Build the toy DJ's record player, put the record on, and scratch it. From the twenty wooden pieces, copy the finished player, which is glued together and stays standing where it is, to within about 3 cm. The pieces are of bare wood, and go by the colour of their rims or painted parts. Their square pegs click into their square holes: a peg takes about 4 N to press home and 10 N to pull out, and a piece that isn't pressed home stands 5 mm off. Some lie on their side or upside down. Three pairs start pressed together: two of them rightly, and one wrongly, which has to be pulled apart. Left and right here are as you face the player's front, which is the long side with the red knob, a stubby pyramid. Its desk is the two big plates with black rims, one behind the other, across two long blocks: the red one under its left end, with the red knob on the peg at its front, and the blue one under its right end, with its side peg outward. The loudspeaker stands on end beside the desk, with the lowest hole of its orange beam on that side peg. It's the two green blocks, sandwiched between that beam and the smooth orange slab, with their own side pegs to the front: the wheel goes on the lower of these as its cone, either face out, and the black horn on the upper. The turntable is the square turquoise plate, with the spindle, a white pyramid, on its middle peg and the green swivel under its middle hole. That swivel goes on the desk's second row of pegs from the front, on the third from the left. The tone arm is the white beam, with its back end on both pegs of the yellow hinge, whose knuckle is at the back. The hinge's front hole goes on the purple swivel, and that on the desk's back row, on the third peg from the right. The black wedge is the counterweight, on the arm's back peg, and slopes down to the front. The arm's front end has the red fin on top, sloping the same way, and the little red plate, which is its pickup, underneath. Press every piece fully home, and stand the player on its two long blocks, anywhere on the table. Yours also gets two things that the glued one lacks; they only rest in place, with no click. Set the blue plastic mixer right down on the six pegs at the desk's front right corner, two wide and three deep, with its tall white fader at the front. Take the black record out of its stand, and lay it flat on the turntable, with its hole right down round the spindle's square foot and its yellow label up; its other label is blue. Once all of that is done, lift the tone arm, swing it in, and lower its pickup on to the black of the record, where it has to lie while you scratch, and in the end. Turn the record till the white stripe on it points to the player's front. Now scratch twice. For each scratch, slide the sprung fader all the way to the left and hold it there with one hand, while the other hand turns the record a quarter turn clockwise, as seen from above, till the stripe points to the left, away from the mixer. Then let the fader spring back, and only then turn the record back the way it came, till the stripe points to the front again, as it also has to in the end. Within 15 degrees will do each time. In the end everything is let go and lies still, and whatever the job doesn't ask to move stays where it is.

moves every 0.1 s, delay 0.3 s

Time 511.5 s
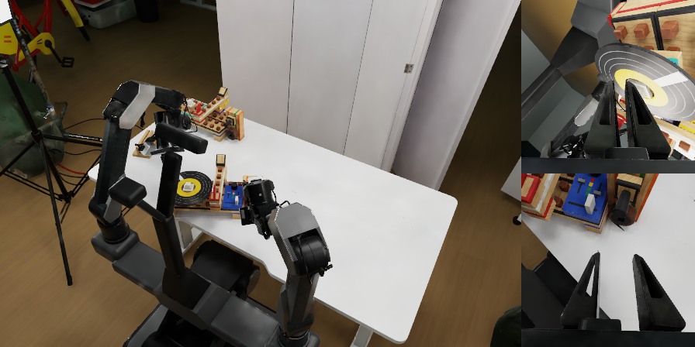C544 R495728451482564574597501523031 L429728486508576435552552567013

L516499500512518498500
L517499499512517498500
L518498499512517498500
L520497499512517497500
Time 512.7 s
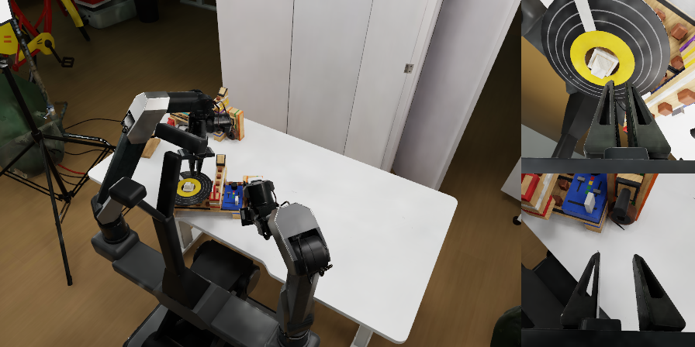C544 R495728451482565574597500523031 L449726485487598485593518532013

L522490488510514495500
L518491488509511495500
L515492489507509496500
L513493491506508496500
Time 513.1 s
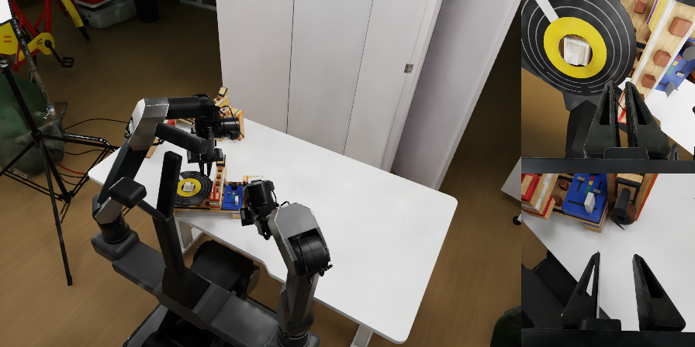C544 R495728451482565574597500523031 L458722481493600503599507515013

L511494492505507497500
L509496492504506497500
L508497493504505498500
L506499494503504498500
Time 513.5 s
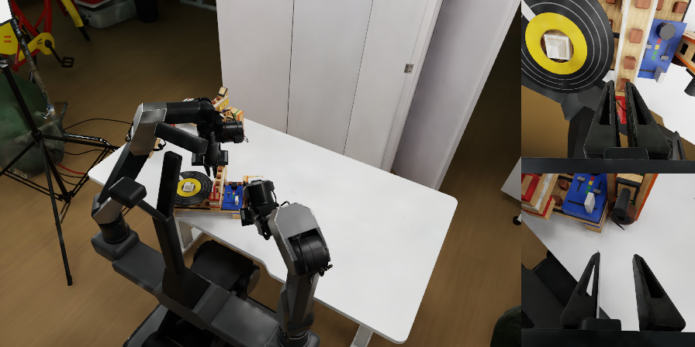C544 R495728451482565574597500523031 L463719478498599512600501504013

L505501495503504498500
L503504497502503499500
L500505498
L498505500
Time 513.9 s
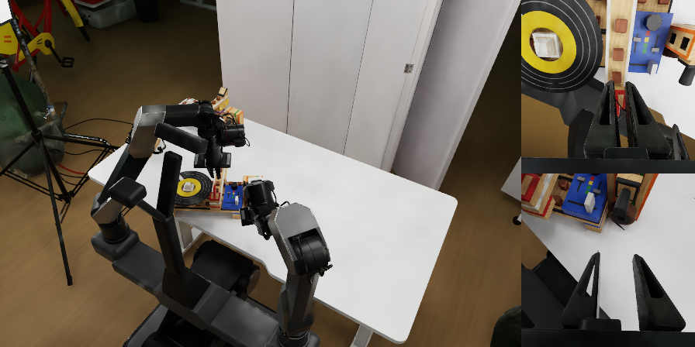C544 R495728451482565574597500523031 L465720476501599516600499499013

L497505500500500501500
L498502500
hold
hold
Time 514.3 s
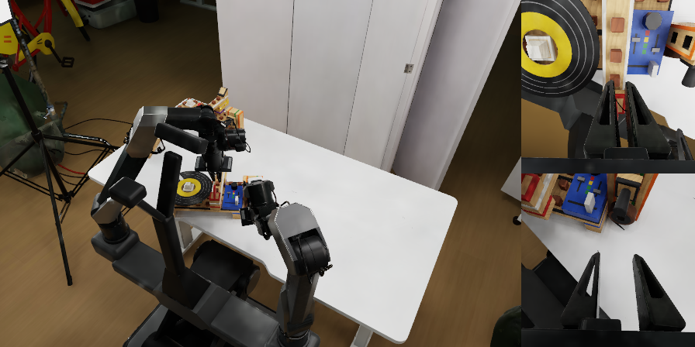C544 R495728451482565574597500523031 L465722475501599516600500497013

hold
L499499501501501499540
L499500501500503500540
L499502501500502500530
L500504501500500499511
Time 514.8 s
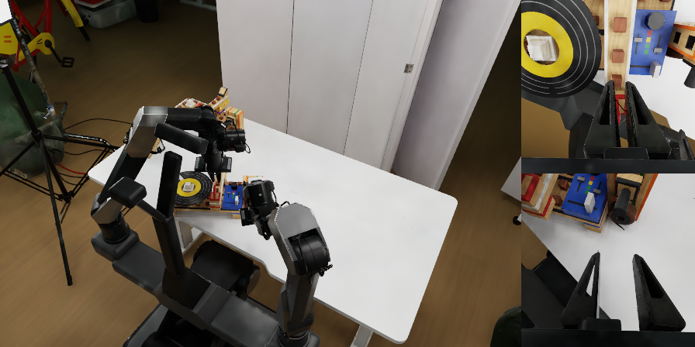C544 R495728451482565574597500523031 L465722475501599517600500497027

L500511501
L500516501
L498512501
L498510501
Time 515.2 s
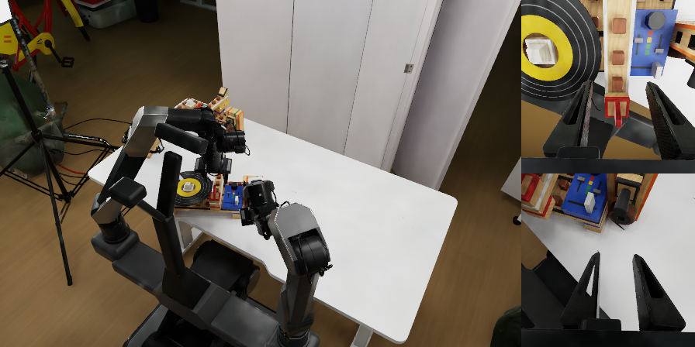C544 R495728451482565574597500523031 L465724475502599517600499495056

L500509502
L500510502
L500509502
L499508502
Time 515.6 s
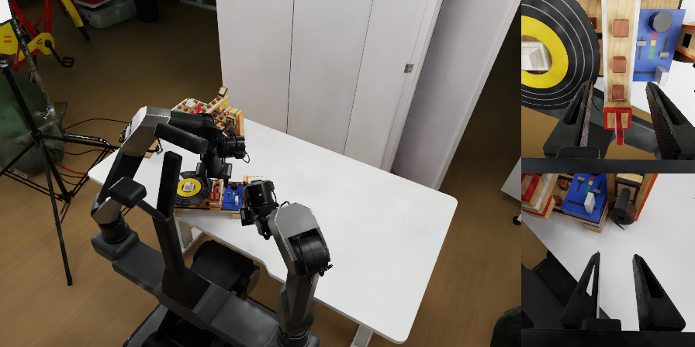C544 R495728451482565574597500523031 L465729475501599517600500495056

L499506502
L500505502
L500506502
L500504501
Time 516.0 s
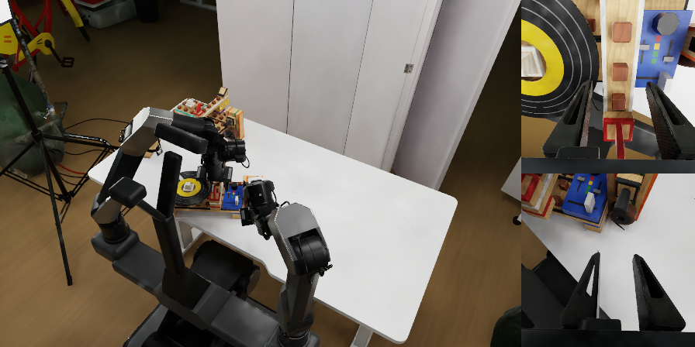C544 R495728451482565574597500523031 L465733476501599517600500495056

hold
hold
hold
L500500501500500500495
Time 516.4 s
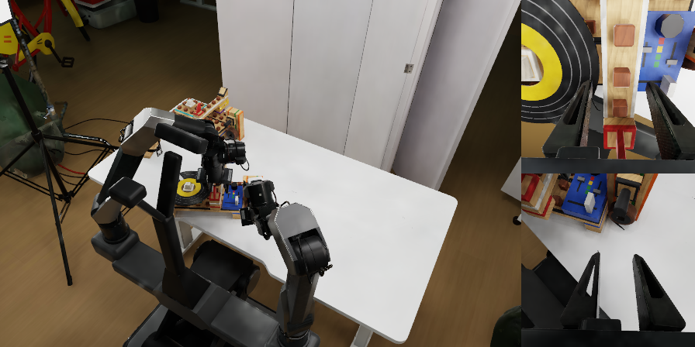C544 R495728451482565574597500523031 L465734476501599517600500495056

L500500501500500500495
L500500501500500500493
L500500500500500500493
L500500500500500500493
L500500500500500500493
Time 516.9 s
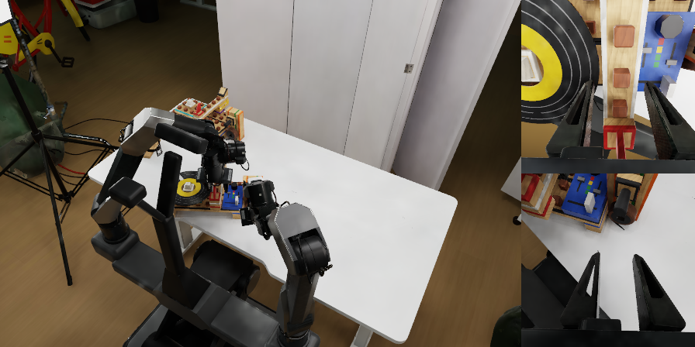C544 R495728451482565574597500523031 L465734476501599517600500495051

L500500500500500500493
L500500500500500500493
L500500500500500500493
L500500500500500500493
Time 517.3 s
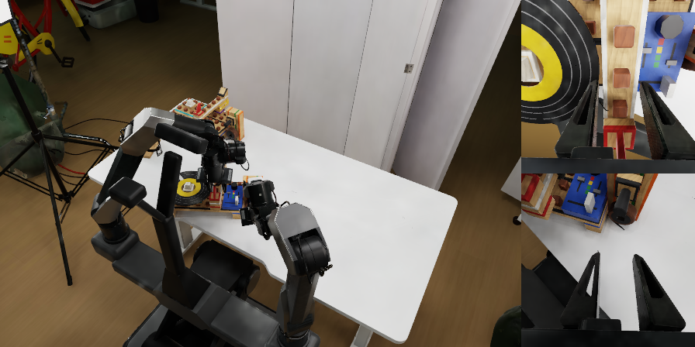C544 R495728451482565574597500523031 L465734476501599517600500495041

L500500500500500500493
L500500500500500500493
L500500500500500500493
L500500500500500500495
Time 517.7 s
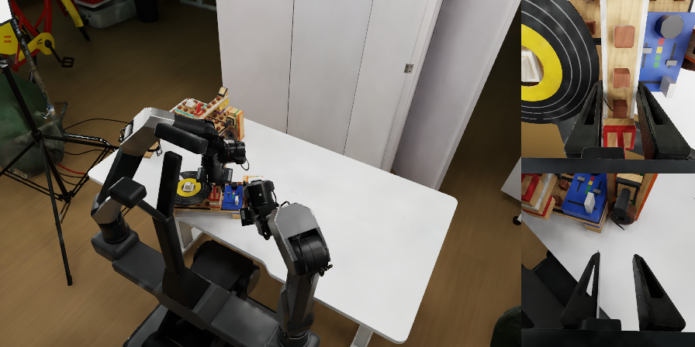C544 R495728451482565574597500523031 L465734476501599517600500495031

L500500500500500500495
L500500500500500500506
hold
hold
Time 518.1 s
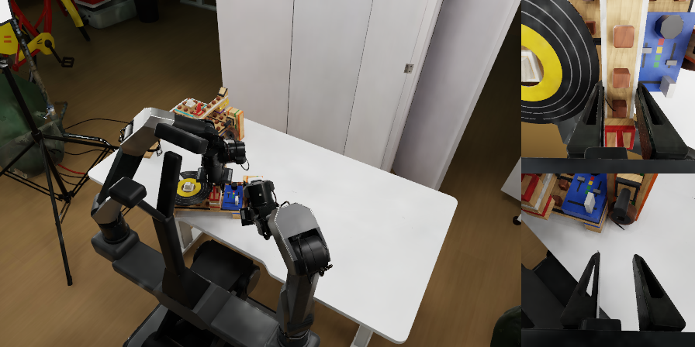C544 R495728451482565574597500523031 L465734476501599517600500495031

hold
L500495501495500500500
L500489502490500500500
L498487503488502501500
L497488504489504501500
L493491504493510501500
L490494504495516501500
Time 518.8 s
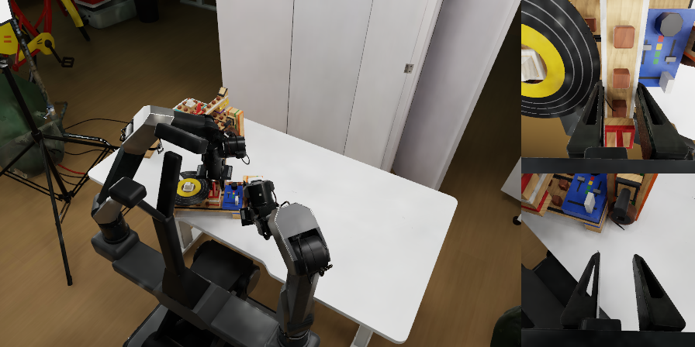C544 R495728451482565574597500523031 L464731477500600506600500492031

L491497503498514500500
L493498503500510499500
L494499502500510499500
L494499503500510499500
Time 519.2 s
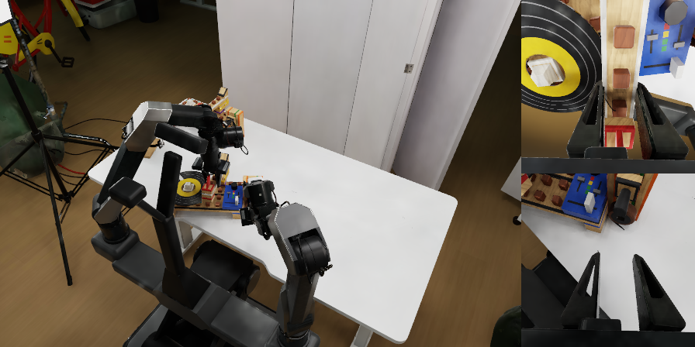C544 R495728451482565574597500523031 L461729478499600497597501474031

L493499504501512499500
L493500504502512499500
L494501504502511498500
L497500502501507498500
